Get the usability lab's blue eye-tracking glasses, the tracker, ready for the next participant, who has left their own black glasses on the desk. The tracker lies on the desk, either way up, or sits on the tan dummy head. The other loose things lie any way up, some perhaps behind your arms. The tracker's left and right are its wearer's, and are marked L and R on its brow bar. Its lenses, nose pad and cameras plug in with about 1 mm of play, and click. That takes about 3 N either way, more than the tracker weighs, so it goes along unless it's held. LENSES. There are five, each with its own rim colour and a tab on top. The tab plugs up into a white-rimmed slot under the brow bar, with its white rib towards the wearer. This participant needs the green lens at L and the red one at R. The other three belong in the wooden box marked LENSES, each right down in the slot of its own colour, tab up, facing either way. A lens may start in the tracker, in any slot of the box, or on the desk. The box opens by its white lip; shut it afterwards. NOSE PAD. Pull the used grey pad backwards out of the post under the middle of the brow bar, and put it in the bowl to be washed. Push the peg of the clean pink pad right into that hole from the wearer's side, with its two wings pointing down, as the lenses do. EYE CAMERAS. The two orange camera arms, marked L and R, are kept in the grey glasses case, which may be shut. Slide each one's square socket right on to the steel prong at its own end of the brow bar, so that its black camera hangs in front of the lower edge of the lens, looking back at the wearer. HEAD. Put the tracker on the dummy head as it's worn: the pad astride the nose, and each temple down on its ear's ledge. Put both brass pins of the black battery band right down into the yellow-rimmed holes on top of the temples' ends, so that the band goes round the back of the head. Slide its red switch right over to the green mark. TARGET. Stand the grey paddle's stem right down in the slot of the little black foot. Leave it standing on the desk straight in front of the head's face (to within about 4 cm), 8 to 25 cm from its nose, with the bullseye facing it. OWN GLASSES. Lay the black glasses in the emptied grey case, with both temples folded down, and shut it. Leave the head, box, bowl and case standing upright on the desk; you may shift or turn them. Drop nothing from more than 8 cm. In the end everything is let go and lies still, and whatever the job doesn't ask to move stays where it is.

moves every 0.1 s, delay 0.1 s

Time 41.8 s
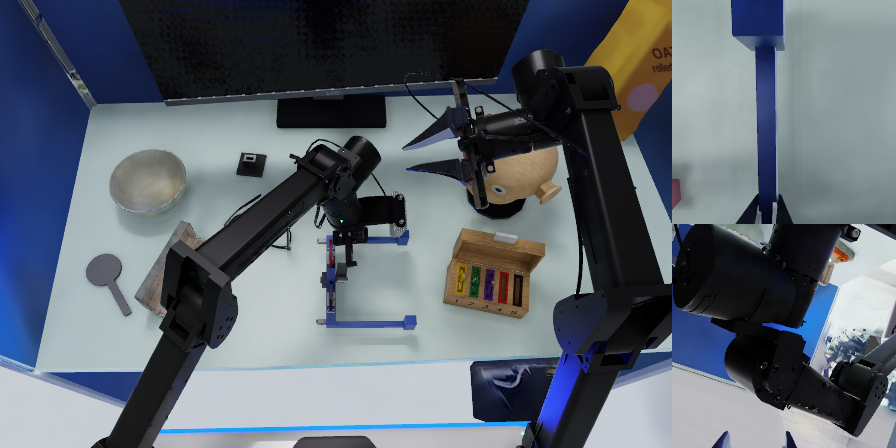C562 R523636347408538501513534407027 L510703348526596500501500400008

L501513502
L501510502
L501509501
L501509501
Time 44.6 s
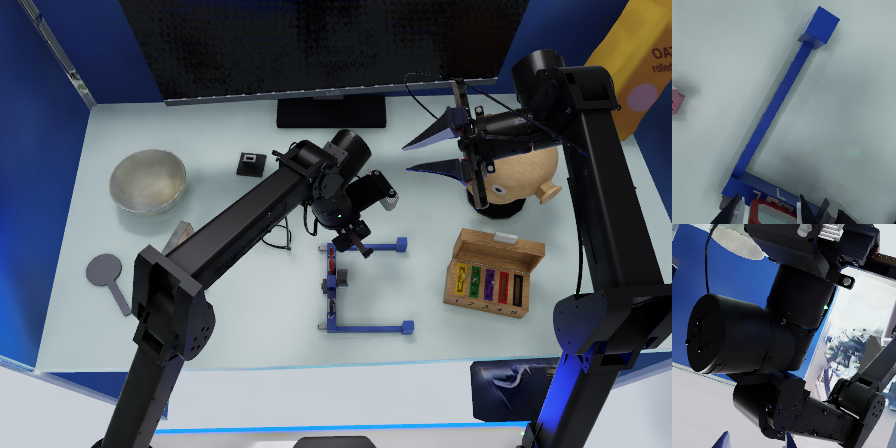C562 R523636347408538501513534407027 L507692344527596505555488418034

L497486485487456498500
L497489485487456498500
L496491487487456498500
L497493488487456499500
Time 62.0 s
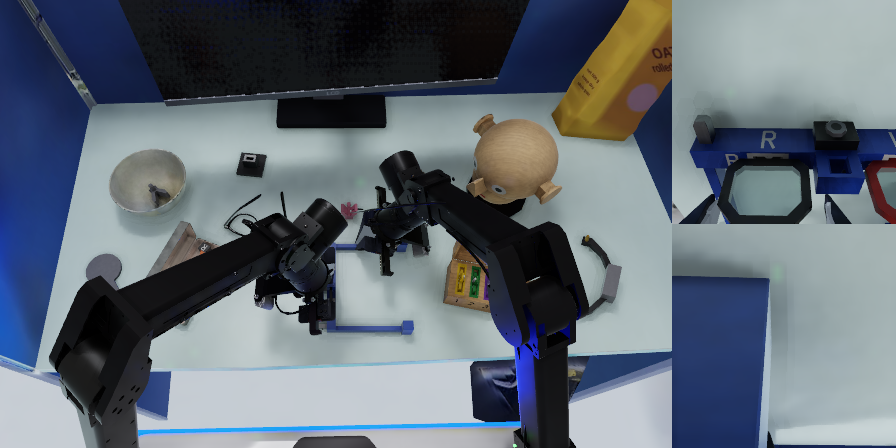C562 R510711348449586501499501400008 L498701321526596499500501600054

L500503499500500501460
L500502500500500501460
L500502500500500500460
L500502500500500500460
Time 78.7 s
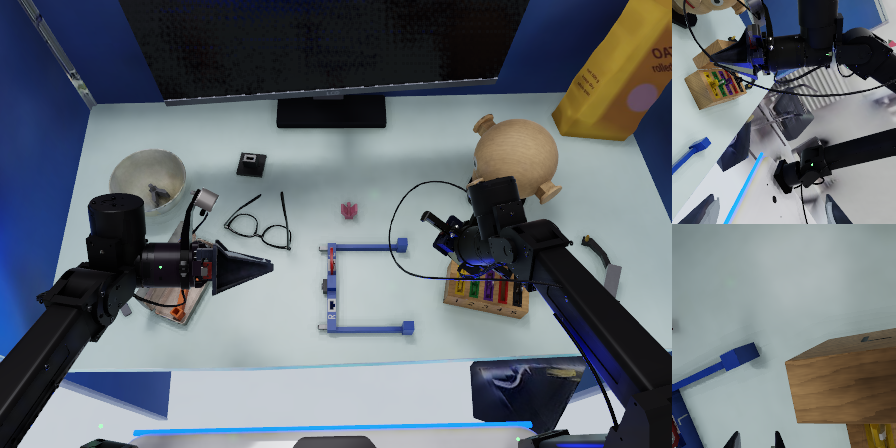C562 R542687339470588537577545455017 L480649314597521509523415452055

R435502523482513522500 L521550534518506532500
R440511520477517520500 L518551533522511535500
R445517517472522519500 L515546531523515535500
R465523508469527515500 L512536525524520533500
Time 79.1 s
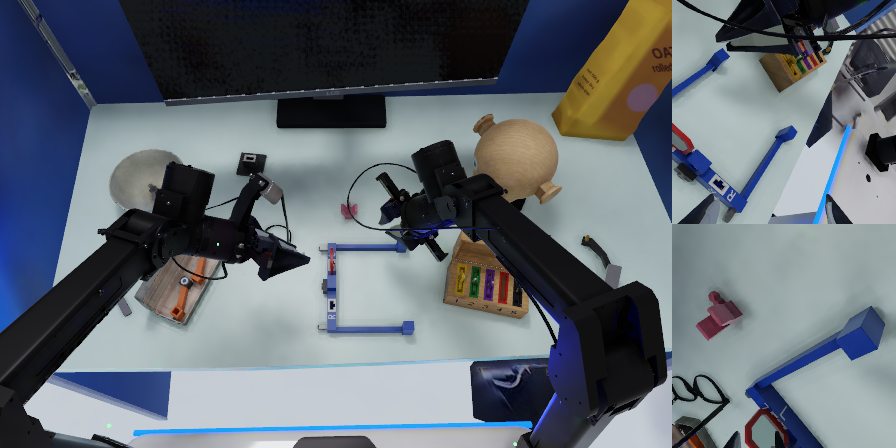C562 R518690349453585523555548432017 L489666326583555506544440433055

R482525500467530511500 L511531520523523532500
R497524495468530506500 L510526515522525530500
R504522493470530504500 L509526512520527530500
R506516492476524503500 L505532511516527529500
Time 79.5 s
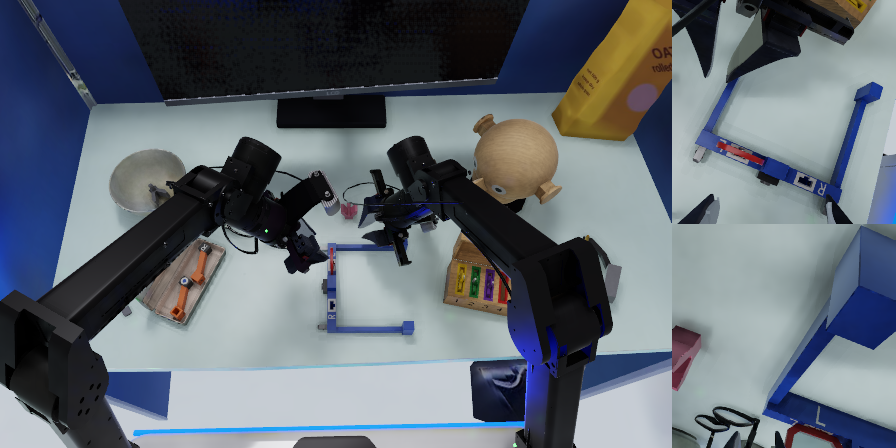C562 R512701350449586508520521404017 L495678333558581503535479409055

R504511494482518502500 L503539511513527528500
R501504496490510501500 L498537510508521522500
R499500496495504501500 L497530509505517517500
R499498497497501501500 L496515505503509510500
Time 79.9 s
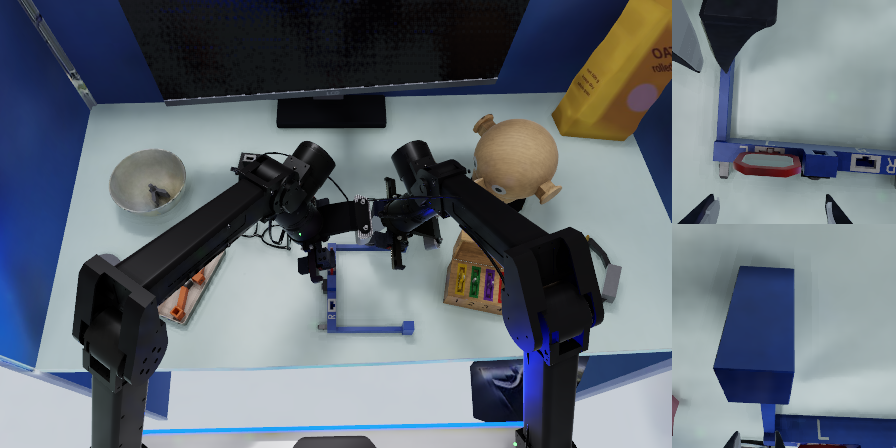C562 R514705349450586503500503400017 L497692337533595501507498400055

R499498497 L496505502502503505500
R499498497 L498498500
R499499497 L498498500
R499499498 L498498501
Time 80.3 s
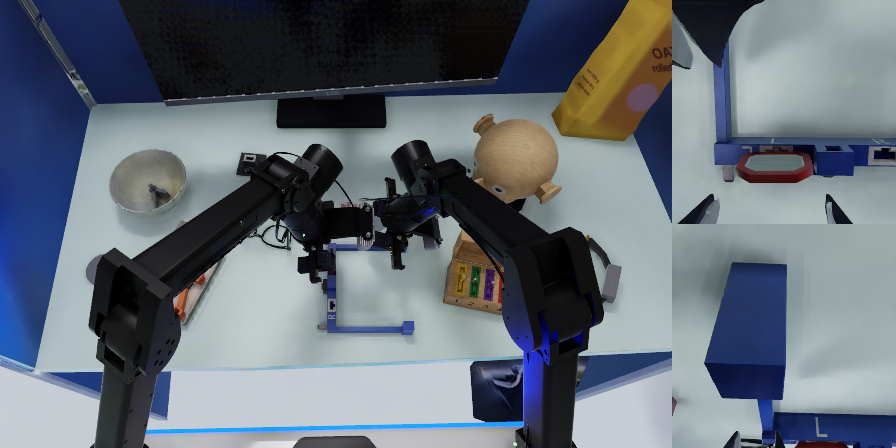C562 R514705349450586502500502400017 L496695338528596500501500400055

L497498501
L498498500
hold
hold
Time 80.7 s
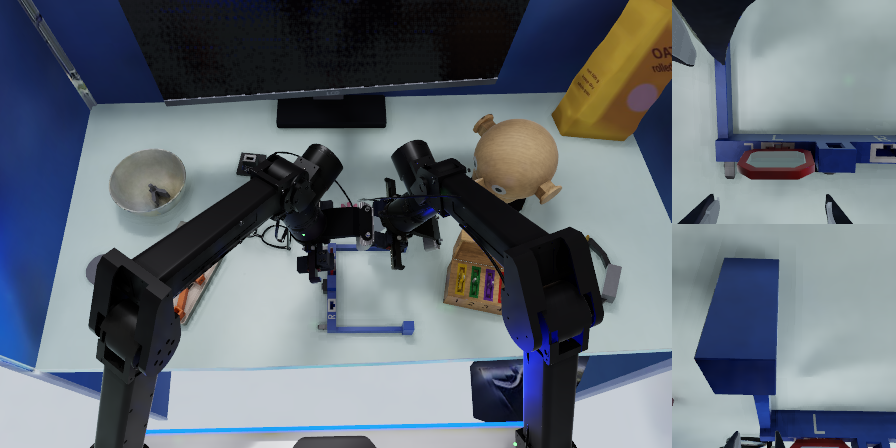C562 R514705348449586501500501400017 L496695338527596501501500400055

hold
hold
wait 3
R495509500 L503508499
R491517499501500501500 L507517499
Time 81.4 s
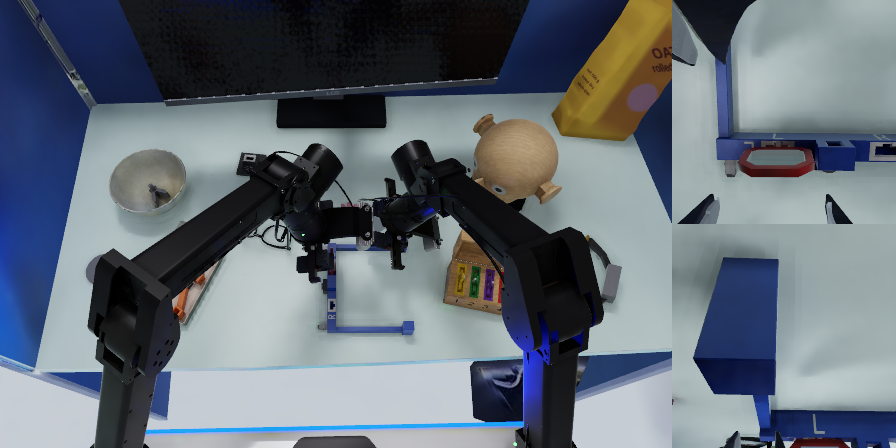C562 R514705348449586501500501400017 L496695338526596501501501400055

R489519499 L508520500500501499500
R490516501 L507521501
R494508502 L504514501
R498504501 L503508501
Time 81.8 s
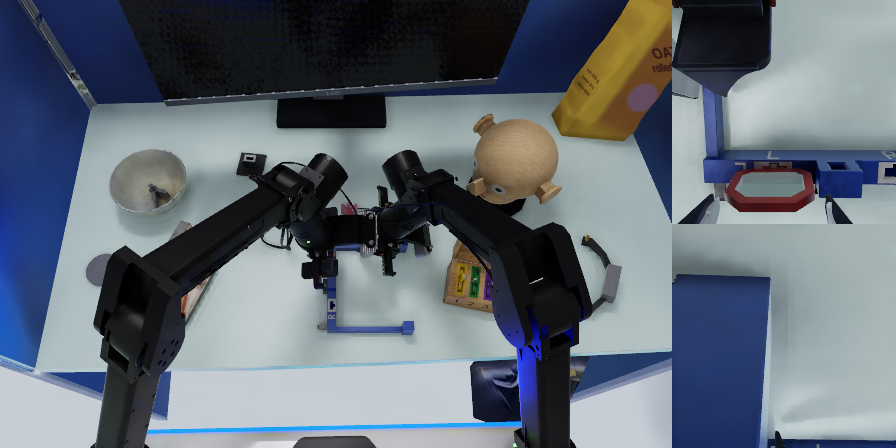C562 R510711348448586501500501400017 L498700337527596501500501400055

L502504500
L501504500
R500501500500500500483 L501505500499500500460
R500501500500500500483 L501504500499500500460
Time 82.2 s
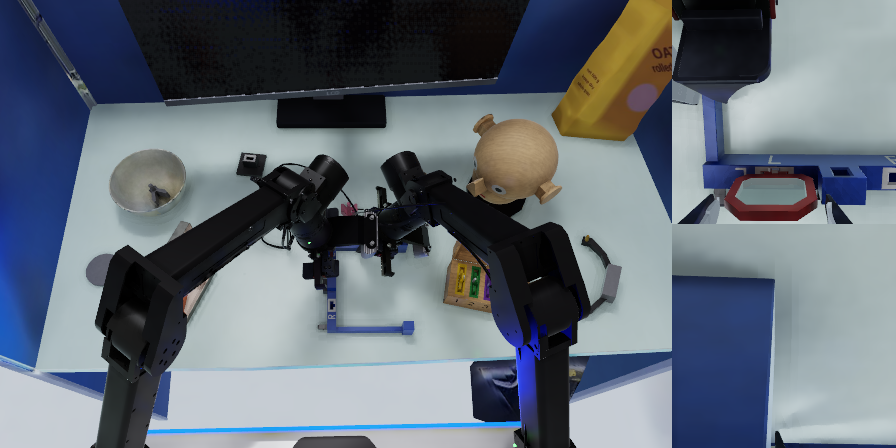C562 R510711348448586501500501400012 L498701338527596502500502400050

R500501500500500500493 L501503499499500500460
R500501500500500500493 L501503500500500500460
R500501500500500500493 L501503500500500500460
R502504500500500498493 L502501500
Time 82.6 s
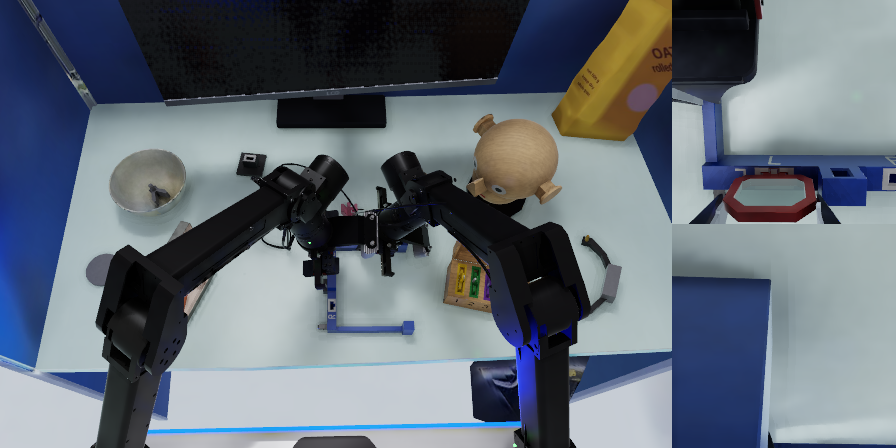C562 R510711348448586501500501400008 L498701338527596502500501400046

R505507500500501496493 L503498501500500498490
R506509500500501495493 L504496501
R508511500500501494493 L505495501501500497490
R508511500500501494493 L505494501501500497490
R508511500500501494493 L505493501501501497490
R506509500500501495493 L504492501
R505507500500501496493 L503491500501500498490
R504505500500500497493 L502489500
R502504500500500498493 L501488499500500499490
R501502500500500499493 L501486499
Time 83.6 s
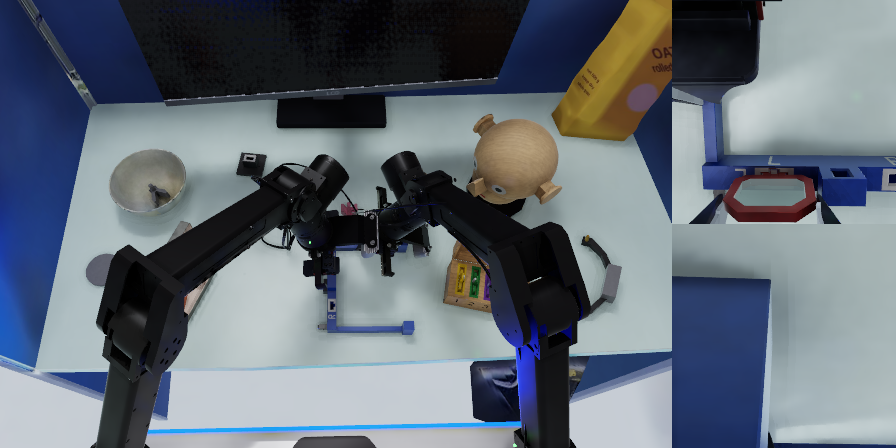C562 R510711348448586501500501400008 L498700338527596501501501400045

R499500500500500500493 L500486499500500500490
L500486499
L500486499
L500489499
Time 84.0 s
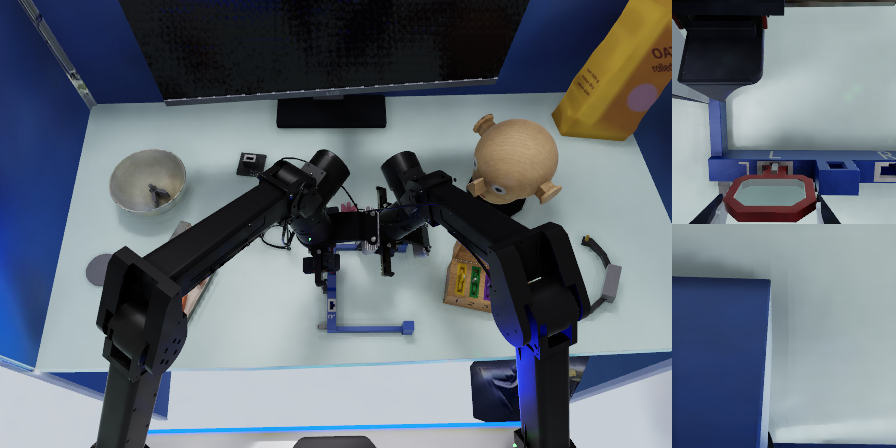C562 R510711348448586501499501400008 L498697338527596501501501400045

L499492499
L499493499
L500493499
L500493499
L500493499
L500494500
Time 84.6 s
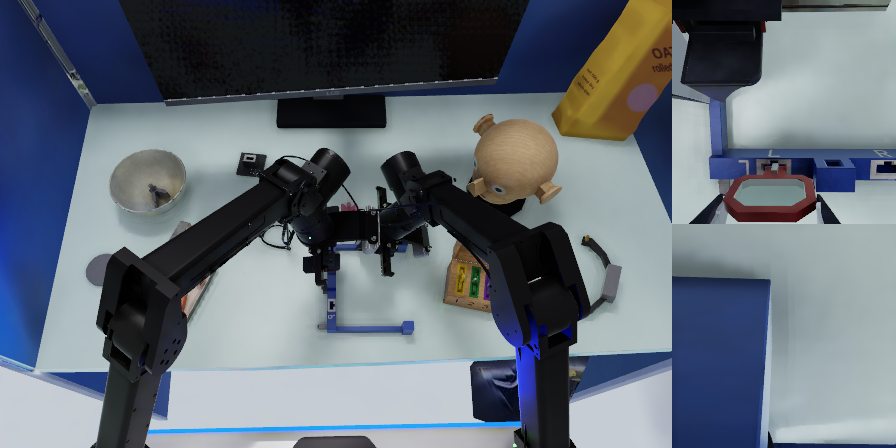C562 R510711348448586501499501400008 L498697337526596501501500400045

L500496500
L500498500
hold
hold
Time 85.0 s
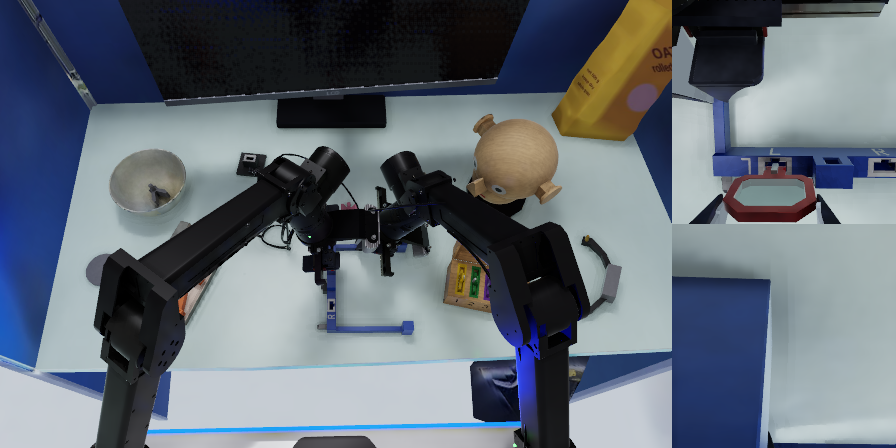C562 R510711348448586501500501400008 L498695337527596501501501400045

hold
L499488495500499499490
L498476489500497498490
L499480476499499497490
L501493466499500497490
L502501466499501498490
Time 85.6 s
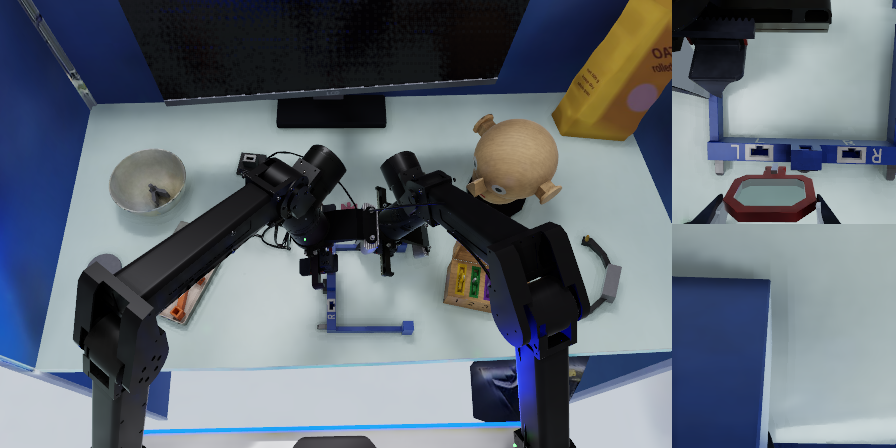C562 R510711348448585501500501400008 L498688331530596502502501400045

L504500479
L502504487501501499490
L499509488
L499510488
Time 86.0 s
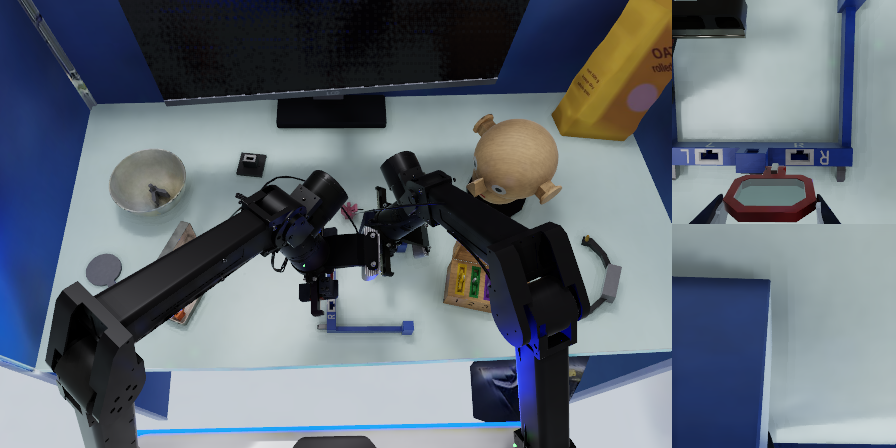C562 R510711348448585501500501400008 L498689322531595501501500400045

L499508492501501501490
L499507495
L499508499
L499509501
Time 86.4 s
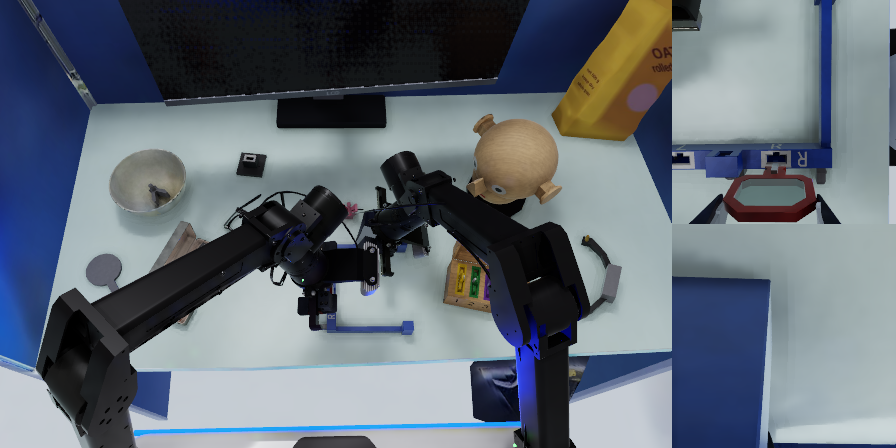C562 R510711348448585501500501400008 L498691318531595500499500400045

L499510502
L499510502
L500509502
L500507502
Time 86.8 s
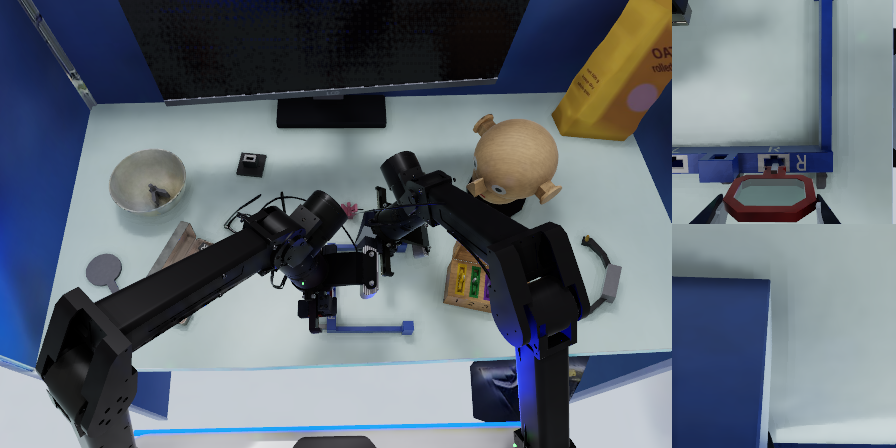C562 R510711348448585501500501400008 L498693318531595500499500400045

L499506502
L498505502
L498505502
L498505502
L498505502
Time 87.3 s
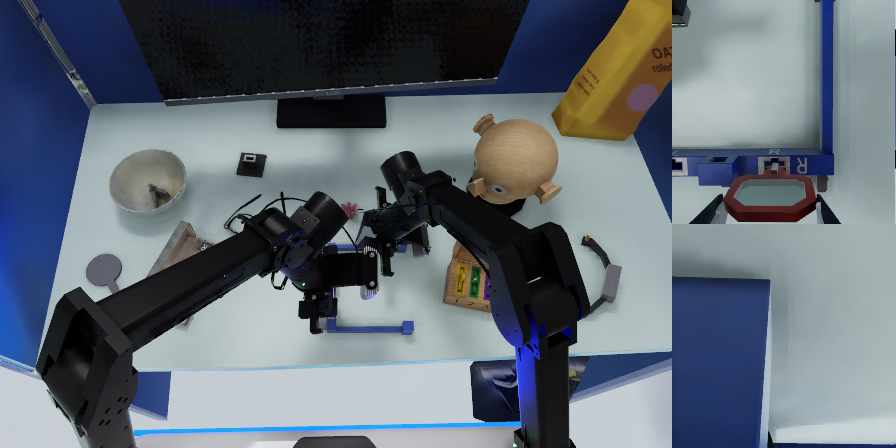C562 R510711348448585501500501400008 L498694318531595500499501400045

L499504501
L499502501
hold
hold
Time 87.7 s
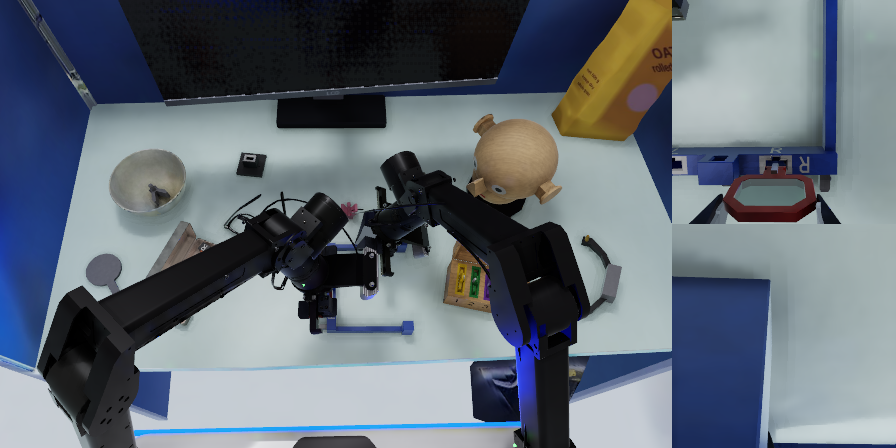C562 R510711348448585501500501400008 L498695318530595501499501400045

hold
L500503500
L500506500501500501490
L500507501
L500506500
L501507500
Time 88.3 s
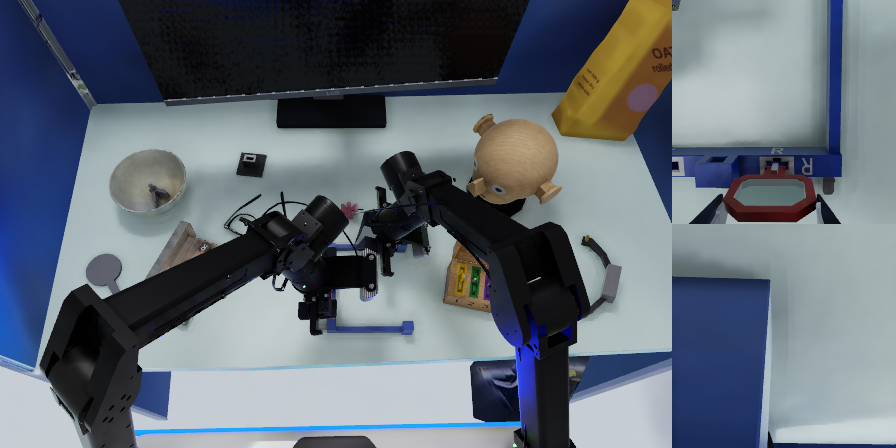C562 R510711348448585501500501400008 L497697318529596502499502400045

L501506500
L501506500
L501506500
L501506500
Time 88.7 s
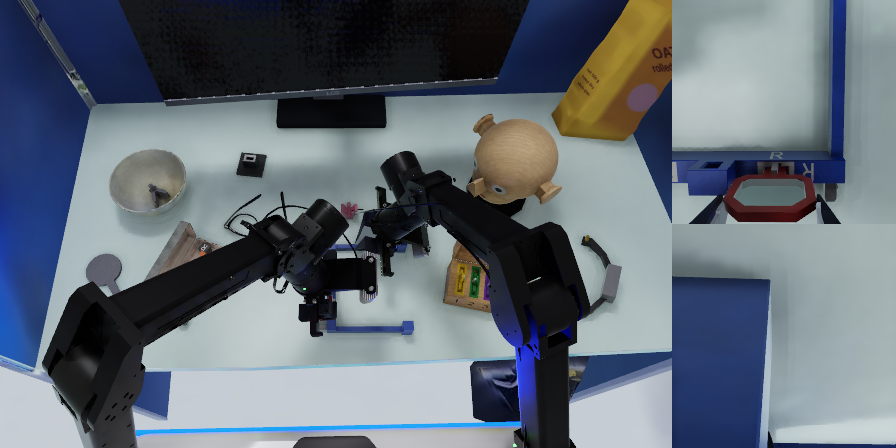C562 R510711348448585501500501400008 L497699318529596502499502400045

L500507499
L498508499500500502490
L497508499
L497507498499500502490
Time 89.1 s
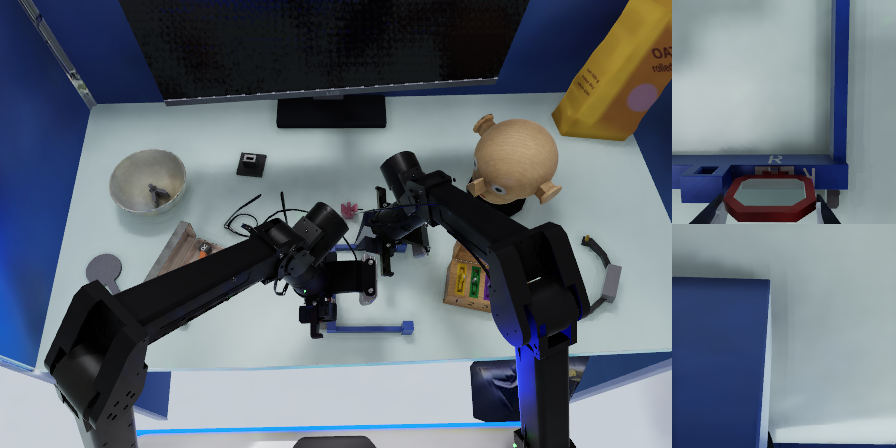C562 R510711348448585501499501400008 L497701318529596502499502400045

L496508498
L495509498499500503490
L496508498499500503490
L496508498499500503490
L495508498499500503490
L495508498499500503490
L495508498499500503490
L495508498499500503490
L495508498499500503490
L495508498499500503490
L495509498499500503490
L496508498499500503490
L498504499499500502490
L500500500500500500490
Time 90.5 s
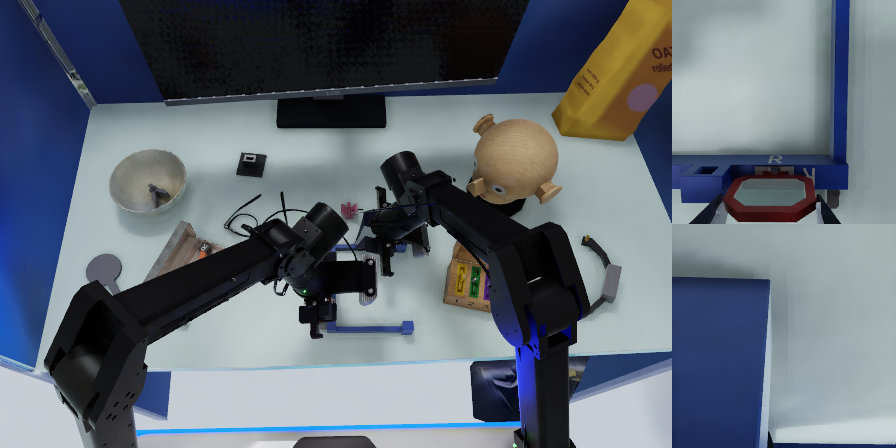C562 R510711348448585501499501400008 L497701318529596502499502400045

hold
hold
L500501500500500500514
L500501500500500500510
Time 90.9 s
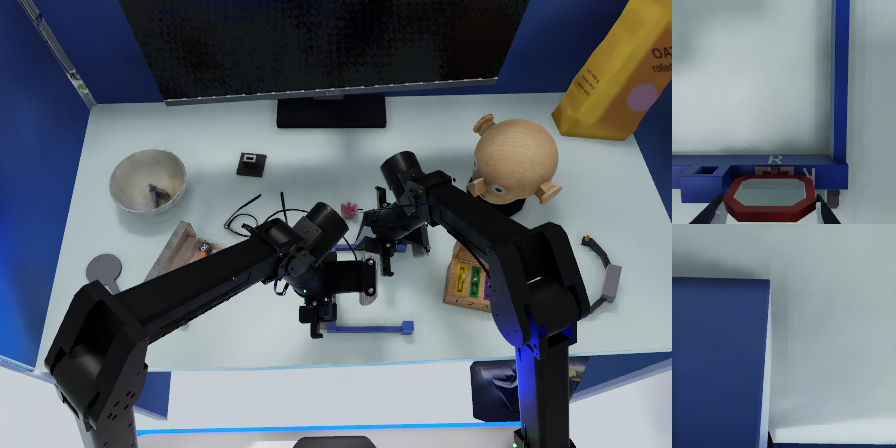C562 R510711348448585501499501400008 L497701318529596502499502400046

L500501500500500500507
hold
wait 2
R500500500500500500514
R500500500500500500513
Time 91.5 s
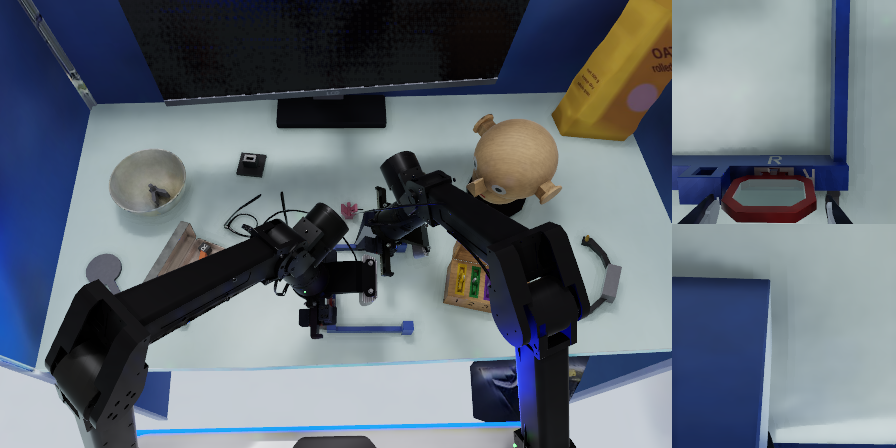C562 R510711348448586501500501400009 L497701318529596502499502400055

R500500499500500500509
R501499498
R501499498
R501499498
R507488498 L497491500
R513477498 L494482499
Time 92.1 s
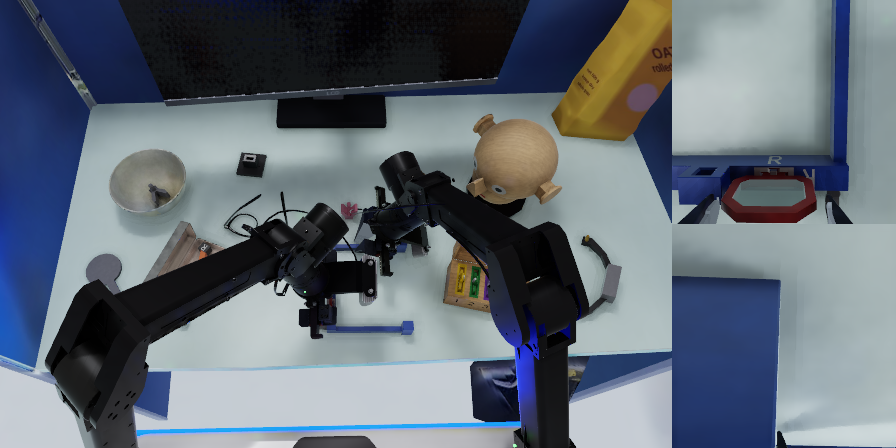C562 R510712348449586501500501400019 L497701318529596502499502400055

R508466501509492500500 L493479499
R498461504517484501500 L494479499
R493462503525475499500 L496487499
R494464502529471497500 L498494498
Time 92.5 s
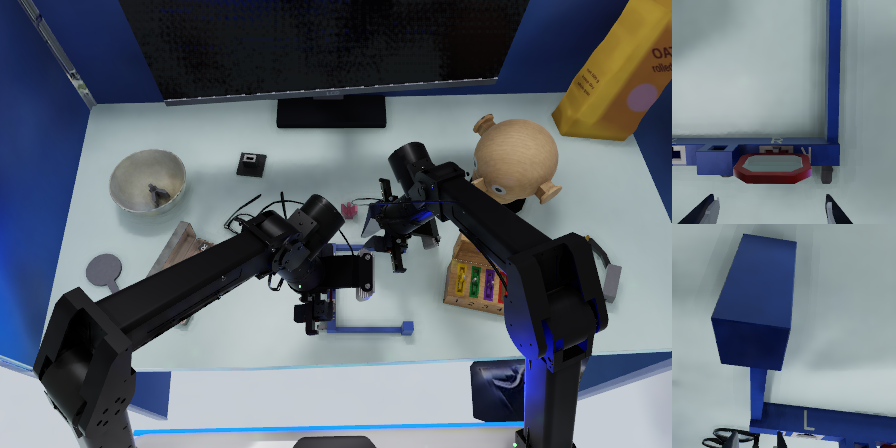C562 R512702347450586504512511401019 L496695318529596502499502400055

R506470502531471492500 L499497499
R516475502532472488500 L499497499
R532483499532474482500 L499498499
R542487497531475479500 L500497499
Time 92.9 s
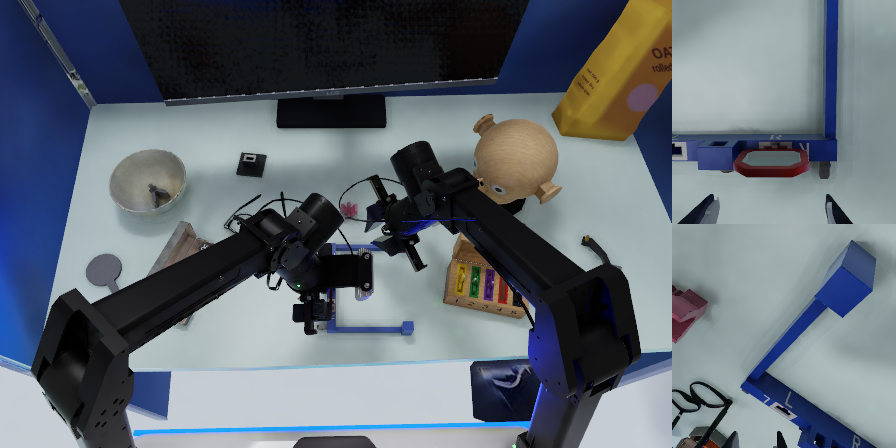C562 R517693345457589517548539421019 L495694318529596502499502400055

R552491491528478476500
R558493486525481474500
R557495478521483473500
R554496474518484473500
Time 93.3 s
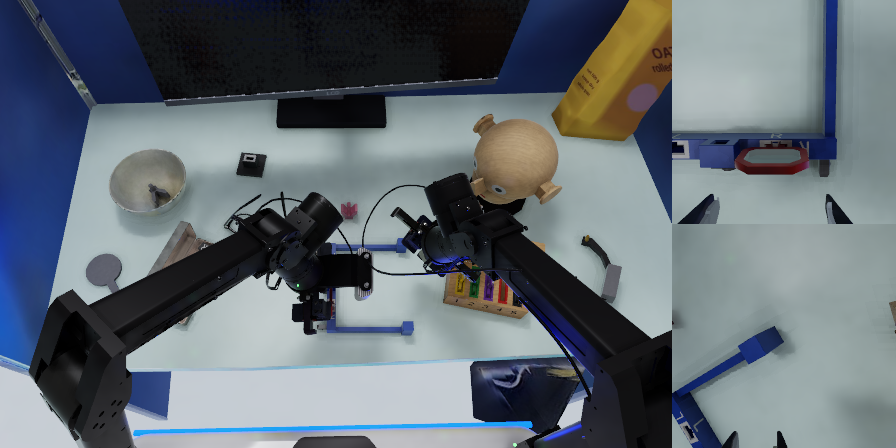C562 R537692337478591534578538450019 L495694318529596502499502400055

R550500475513484472500
R547503479510484471500
R537504487508487476500
R528502494506490481500
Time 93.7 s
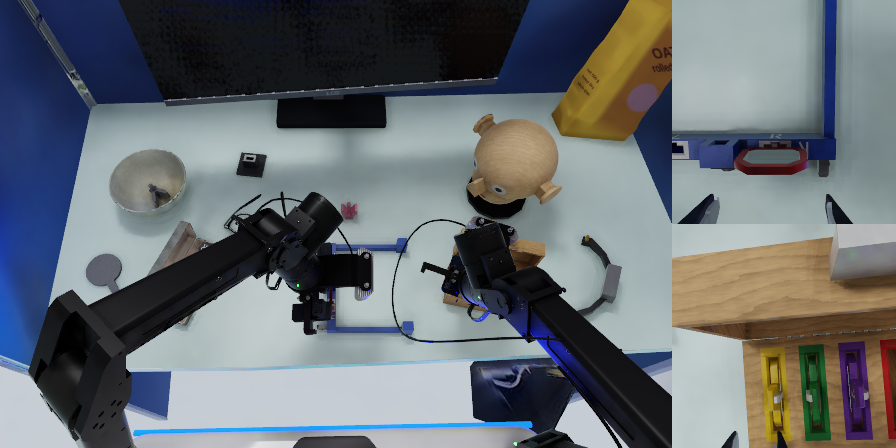C562 R556694325502590543595512472019 L495693318529596502499502400055

R513497502505494490500
R504495506504498496500
R500494507504500500500
R500495506504500500500
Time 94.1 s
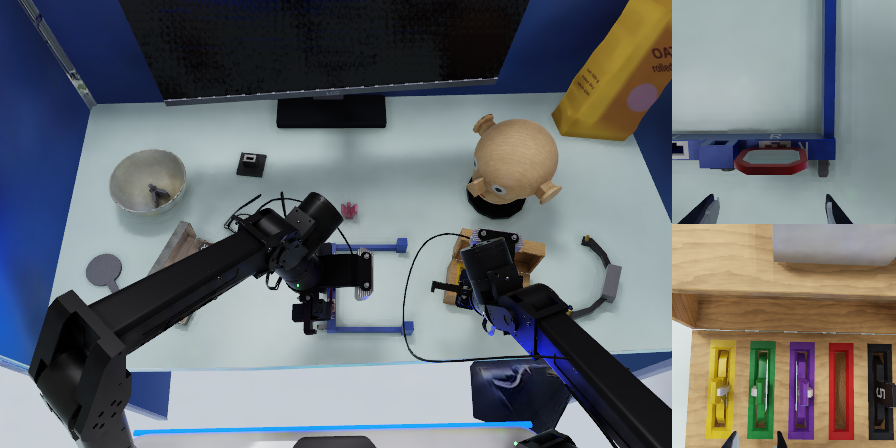C562 R561696322510589545598500479019 L495693318529596502499502400055

R500495506503500500500
R499495507503500500500
R499495506
R500497504
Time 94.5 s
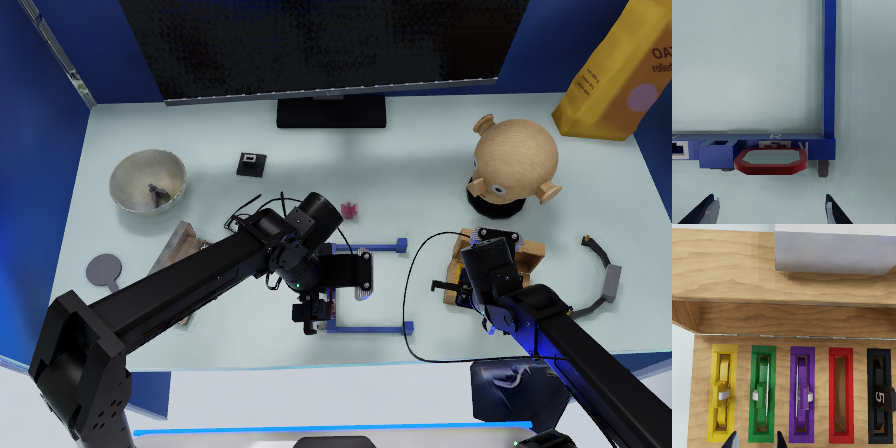C562 R561695323510588547598500479019 L495693318529596502499502400055

R500498502
hold
hold
hold
